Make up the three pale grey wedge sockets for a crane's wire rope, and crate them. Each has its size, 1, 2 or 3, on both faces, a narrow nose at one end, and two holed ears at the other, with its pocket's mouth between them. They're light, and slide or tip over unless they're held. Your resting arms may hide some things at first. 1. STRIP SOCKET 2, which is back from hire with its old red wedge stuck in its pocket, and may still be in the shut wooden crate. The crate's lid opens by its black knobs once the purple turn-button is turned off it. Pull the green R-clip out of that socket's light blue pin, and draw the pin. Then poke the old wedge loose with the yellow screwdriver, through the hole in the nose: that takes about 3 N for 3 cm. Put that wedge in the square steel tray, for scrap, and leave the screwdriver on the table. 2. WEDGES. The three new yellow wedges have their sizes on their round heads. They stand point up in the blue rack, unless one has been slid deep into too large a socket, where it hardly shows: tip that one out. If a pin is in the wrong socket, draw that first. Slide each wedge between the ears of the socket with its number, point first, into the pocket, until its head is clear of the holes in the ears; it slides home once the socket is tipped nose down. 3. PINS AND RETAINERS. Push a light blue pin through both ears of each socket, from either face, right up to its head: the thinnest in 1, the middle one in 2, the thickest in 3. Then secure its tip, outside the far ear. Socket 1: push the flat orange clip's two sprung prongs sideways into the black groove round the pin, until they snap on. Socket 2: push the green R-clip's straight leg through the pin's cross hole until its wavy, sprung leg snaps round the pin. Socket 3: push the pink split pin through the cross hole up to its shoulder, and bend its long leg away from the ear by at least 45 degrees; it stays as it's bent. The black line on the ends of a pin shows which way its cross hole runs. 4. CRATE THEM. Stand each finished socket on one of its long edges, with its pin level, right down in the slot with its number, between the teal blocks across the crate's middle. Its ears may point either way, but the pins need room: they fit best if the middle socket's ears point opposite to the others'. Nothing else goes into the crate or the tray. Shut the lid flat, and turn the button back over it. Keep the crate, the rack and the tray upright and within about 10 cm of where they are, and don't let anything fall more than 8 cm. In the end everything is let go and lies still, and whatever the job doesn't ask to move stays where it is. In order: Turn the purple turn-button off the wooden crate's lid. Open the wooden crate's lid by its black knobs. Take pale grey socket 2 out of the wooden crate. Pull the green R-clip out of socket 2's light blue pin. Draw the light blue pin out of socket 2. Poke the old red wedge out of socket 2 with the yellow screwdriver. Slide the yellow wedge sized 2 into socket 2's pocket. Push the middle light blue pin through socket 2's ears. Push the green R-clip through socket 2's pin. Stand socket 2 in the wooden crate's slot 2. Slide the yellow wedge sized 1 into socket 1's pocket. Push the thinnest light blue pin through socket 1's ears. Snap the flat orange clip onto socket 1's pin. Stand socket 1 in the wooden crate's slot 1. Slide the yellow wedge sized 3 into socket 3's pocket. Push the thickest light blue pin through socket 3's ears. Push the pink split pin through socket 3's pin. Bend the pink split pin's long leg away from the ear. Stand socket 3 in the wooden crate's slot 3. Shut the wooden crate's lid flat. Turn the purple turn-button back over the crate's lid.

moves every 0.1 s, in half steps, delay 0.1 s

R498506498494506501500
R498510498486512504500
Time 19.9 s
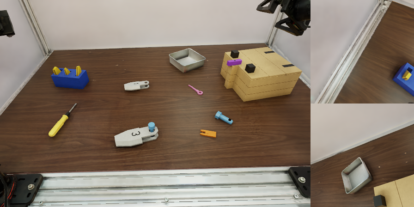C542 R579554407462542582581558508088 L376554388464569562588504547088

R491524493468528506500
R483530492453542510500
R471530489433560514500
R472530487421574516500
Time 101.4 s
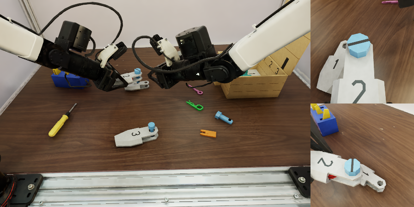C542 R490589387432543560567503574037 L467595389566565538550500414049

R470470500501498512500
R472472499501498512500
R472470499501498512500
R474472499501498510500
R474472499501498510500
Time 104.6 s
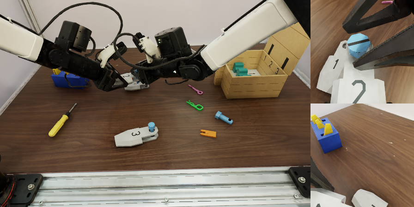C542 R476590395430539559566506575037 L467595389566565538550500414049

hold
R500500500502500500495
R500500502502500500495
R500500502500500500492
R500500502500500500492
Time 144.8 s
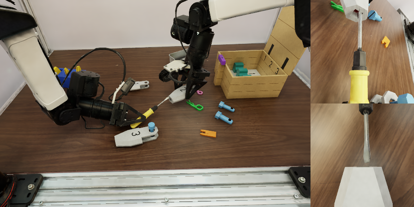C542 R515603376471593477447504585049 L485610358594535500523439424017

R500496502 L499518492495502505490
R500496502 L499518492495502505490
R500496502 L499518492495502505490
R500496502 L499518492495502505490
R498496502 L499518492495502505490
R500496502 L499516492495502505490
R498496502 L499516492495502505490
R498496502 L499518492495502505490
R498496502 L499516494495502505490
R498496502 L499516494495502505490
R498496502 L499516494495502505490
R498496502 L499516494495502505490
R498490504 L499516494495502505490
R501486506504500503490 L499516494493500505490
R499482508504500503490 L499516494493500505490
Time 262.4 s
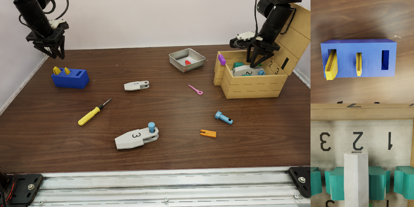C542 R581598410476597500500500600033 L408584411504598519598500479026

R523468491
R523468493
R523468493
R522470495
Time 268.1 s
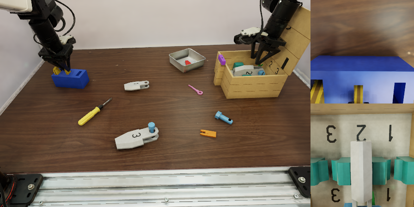C542 R583593410476597501499499600045 L408599416504598518598499482007

R375392469560452545500 L500430496
R350400460571442554500 L503436492500500498494
R341412465580438559500 L506444483496500497494
R339436471582436561500 L530458466490500483494
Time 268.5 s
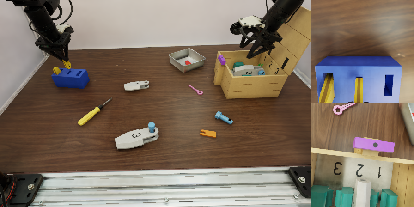C542 R567581403457589516484475595051 L409590418505598521598499481007

R342448477582438561500 L553460457488502469494
R349452480582440559500 L588458447486502447494
R356448479582444559500 L614448440484500431494
R367444480581448557500 L637440435484500417494
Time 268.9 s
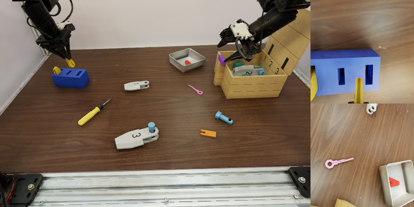C542 R545579397430568523471443577051 L415587415519597515597484481007

R375442479579450557500 L651438429483500409494
R389444479573456552500 L656448425483500405494
R401450478564460547500 L657454431482500403494
R417468480553468540500 L650456440485500405494
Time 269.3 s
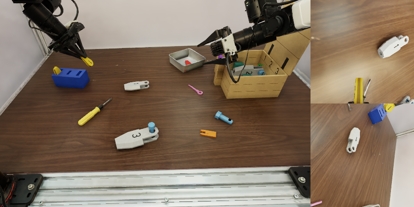C542 R528576393412542522473417549051 L435583406554584507584448484007

R429488478545472535500 L643452448487500407494
R439498477538476532500 L624450459492500416494
R445496476536478530500 L609450465495500424494
R447496474536478528500 L586448476499500438494
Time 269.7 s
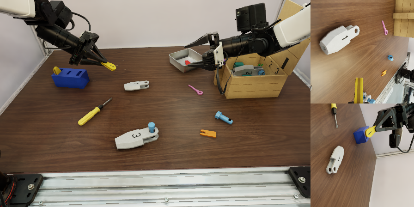C542 R517577391404525515480407530051 L454584397581559501558419492007

R446496472536478528500 L568450480502502447494
R448504470536478528500 L555452485503502455494
R448510468534478528500 L546458482503502461494
R454512471531482526500 L540462481502502466494
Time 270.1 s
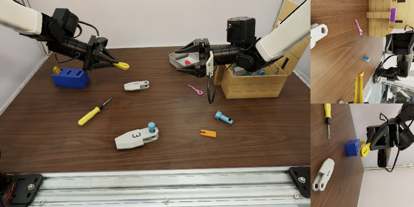C542 R509580389401513507488402516051 L464583395592540501540409495007

R456506473529484525500 L538464479504504467494
R468490482527488521500 L534462480504504469494
R474476487524492519500 L532466480505504471494
R485468494520496516500 L532472478503504473494
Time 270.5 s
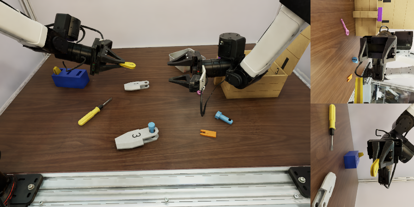C542 R503587386400506499494401508051 L469582393596529501529404496007

R490470497516498512500 L530478478501504474494
R492478497509500509500 L528486479499504476494
R492482497507500505500 L528494479497504478494
R494486497507502505500 L526500479497504478494
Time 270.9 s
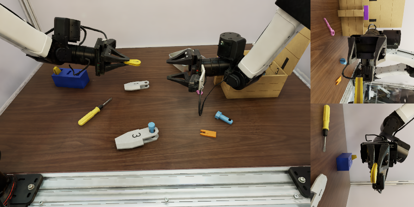C542 R502585385400502497498400503051 L474580392598518501518402495007

R494486497504502503500 L526498479497502478494
R494488499504502503500 L525498477497502478494
R498490500 L523498477497502478494
R500492504 L522498479500502480494
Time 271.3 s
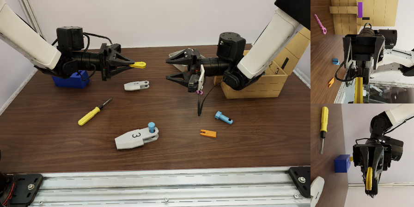C542 R501584384400501496499400501051 L478582390600510499510401498007

R501494506 L520500481500500482494
R500496504 L514500484498498486494
R500496504 L510496485499498488494
R500496502 L505494489499496492494
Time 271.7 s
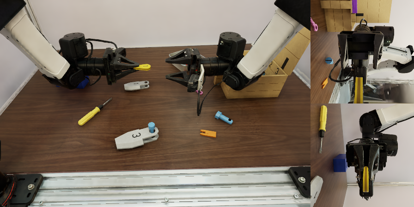C542 R501583385400500497500400501051 L481583388600503497503400499007

L499496492499496494494
L497500494
L497504494
L497508494
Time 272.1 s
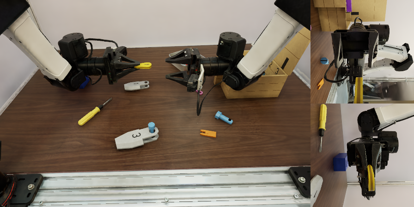C542 R501583385400500498500400501051 L482581388600500497500400498007

L500508496
hold
hold
hold
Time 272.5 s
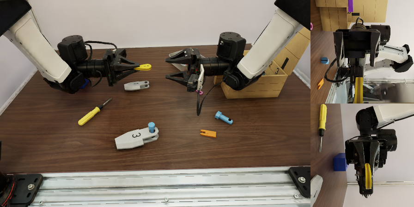C542 R501583385400500498500400501051 L482582387600499498499400500007

hold
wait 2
R492496499
R482496500
R460494501
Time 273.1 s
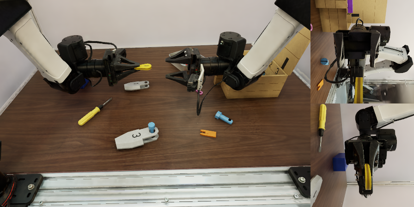C542 R501583385400500498500400501051 L482582387600499499499400499007

R442492505500498500500
R434496506
R434510508
R451530510491502493500
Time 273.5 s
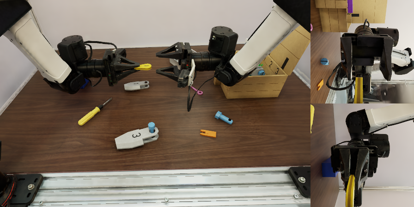C542 R493577384400497495503400496051 L482582387600499499499400499007

R463544511489504491500
R473548507489502491500
R476546503491502491500 L505496493
R478546501491502493500 L505496493
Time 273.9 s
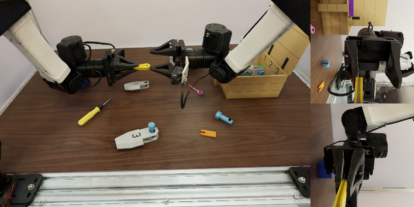C542 R489576385400497495503400497051 L481583388600500501500400500007

R478544501491502493500 L505496491
R478544499493502493500 L505496491
R478544501493502493500 L505494491
R480540498493502493500 L507492491504504500494
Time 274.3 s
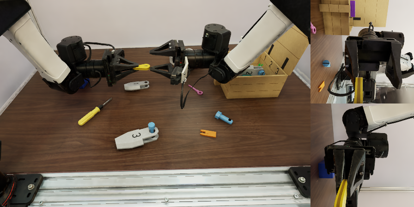C542 R489577386400498496503400497051 L480583388600500501500400502007

R481536496493502493500 L507490489506504497494
R481536496493502495500 L507488489508506497494
R481534496493502495500 L507488489508506497494
R483534496493502495500 L509486489508506497494
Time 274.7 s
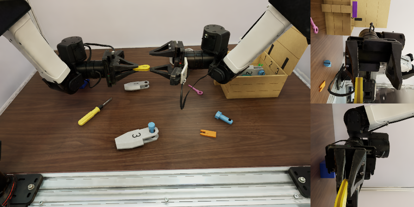C542 R489577386400498496502400498051 L480584389600501502501400503007

R483534496493502495500 L509486489508506497494
R483534496495502495500 L507486489508506497494
R483534496495502495500 L507486489508506497494
R483534496495502495500 L509486489508506497494
R483534496495502495500 L507486489508506497494
R483534496495502495500 L507486489508506497494
R483534496495502495500 L509486489508506497494
R481534496495502495460 L509486489508506497494
R481534496495502495460 L509486489508506497494
R483526496498500496462 L507488489506506497494
R483504494502500502487 L509492489504506500494
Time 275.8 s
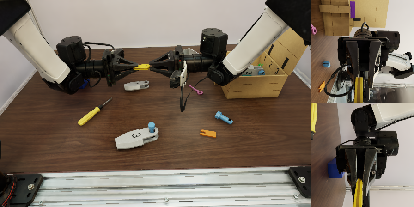C542 R489581386400501496499400502009 L480583389600500502500400501007

R483500494504500503495 L509494489502506500494
R483500492 L509494489502506500494
R485500492 L509494489
R485500492 L509494489
R485500492 L509494491
R485500492 L509494489
R485500492 L509494489
R485500492 L509494489502506500494
R485500492 L509494489
R485500492 L509494491
R485500492 L509494491
R485500492504500502540 L509494489
R485500492504500502540 L509494489
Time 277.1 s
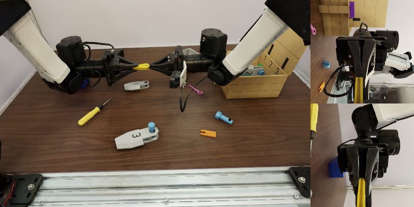C542 R489582387400501497499400503004 L480583389600500502500400500007

R485500492504498502540 L509494491502506500494
R491510493500498500514 L504490498506502497494
R509512511500502498509 L488490518506494497494
R514514516 L485490524506492497494
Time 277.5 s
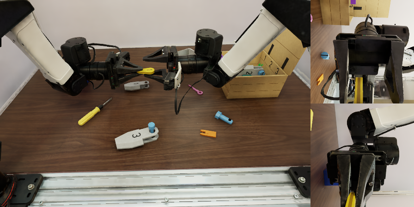C542 R484580383400500494500400501050 L484584384600500495500400502007

R514508514 L487490522504492498494
R514504512 L490492517504494500494
R509504505 L495494511
R506504497 L499496506
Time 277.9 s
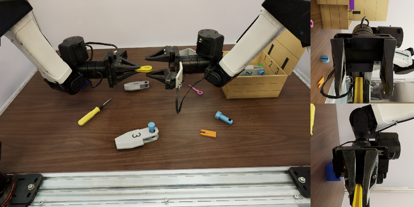C542 R486581385400500497500400501051 L482583386600500497500400500007

R507504493 L500496504
R526504497
R546506498
R566506498
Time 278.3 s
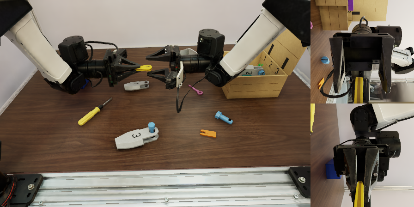C542 R487581386400501497499400501051 L482583386600500497500400499007

R578498493
R563482484504494503500
R548466480509492505500
R524454479511492507500 L500496500
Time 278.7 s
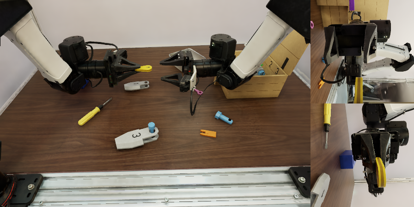C542 R498587389400504500496400506051 L482583386600500497500400500007

R513458478511492507500 L500496500
R505464477509494507500
R506470479507494505500
R506472481506496503500
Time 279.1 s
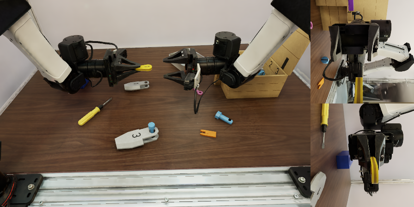C542 R499585388400502499498400503051 L482582386600500498500400499007

R504474481504496503500
R502474486504496503500
R501482490
R502492496
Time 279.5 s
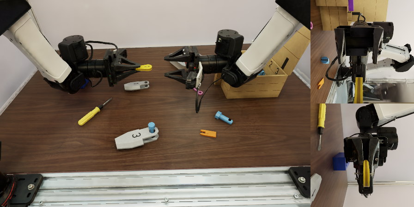C542 R500582386400501497499400501051 L482582386600500498500400499007

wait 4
R488502499
R477502497
R459502495500498500500
R439502493
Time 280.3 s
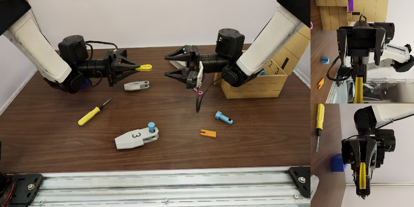C542 R500581385400500496500400500051 L482582386600500498500400499007

R427502497
R424510505
R439526511494504497500
R454536516491506495500
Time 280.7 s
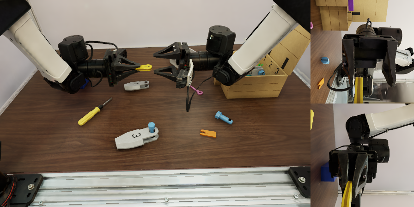C542 R491577382400498492503400496051 L482582386600500498500400499007

R470536518491506495500
R478530517491506495500
R482526514493504495500
R483524512493504495500
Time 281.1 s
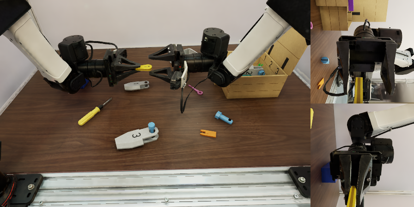C542 R488579383400498494502400497051 L482582386600500498500400499007

R483524512493502495500
R483524512494502497500
R485522510494502497500
R491520505494502497500
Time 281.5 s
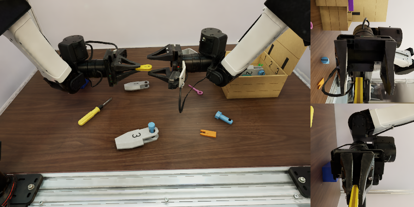C542 R487580384400499494501400498051 L482582386600500498500400499007

R496510500
hold
R500496500
R500494500
